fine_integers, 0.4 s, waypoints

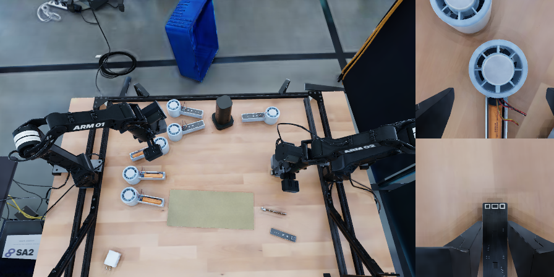R 19 -262 12, 2 36 -93, 100 -6 -1, 20. L 127 215 84, 8 -19 -98, -93 -38 -1, 78. Camera -307 14 1035, 42 -1 -91, -2 -100 0
1876,-26155,1209,-20884,-19559,-3821,1986,12667,21503,8396,25047,-16890,2606,7835

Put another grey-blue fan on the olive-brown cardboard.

1876,-26155,1209,-20884,-19559,-3821,439,13560,19497,5248,25033,-16904,2647,7975
